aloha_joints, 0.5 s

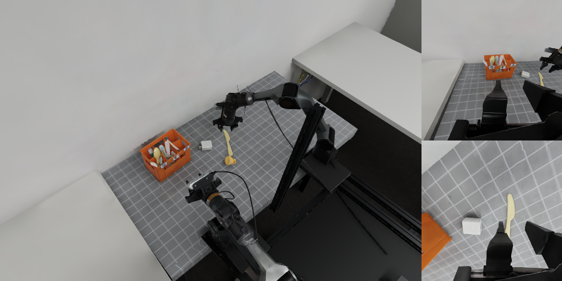R joints 34 127 -95 -6 57 66, 390 -65 78, 11 -1 -99, -50 -87 -5, 46. L joints -4 10 -7 -2 24 1, 180 284 239, 92 -9 -38, -10 -99 0, 46. Camera -286 585 1197, 47 -39 -79, -63 -78 0
[-0.067, 0.180, -0.127, -0.037, 0.417, 0.009, 0.47, 0.595, 2.217, -1.655, -0.098, 0.995, 1.151, 0.46]

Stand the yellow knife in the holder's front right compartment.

[-0.067, 0.180, -0.127, -0.037, 0.417, 0.009, 0.47, 0.595, 2.231, -1.637, -0.104, 1.013, 1.174, 0.47]
